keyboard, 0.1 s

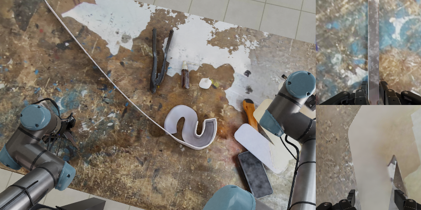R 486 1070 306, 31 93 19, -67 36 -65, 70. L -357 1162 170, 0 100 0, 77 0 64, 28. Camera 1174, 0 97 23, 100 0 0

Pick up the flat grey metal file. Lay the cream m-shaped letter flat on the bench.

R> x40 L> r1 w1 x27
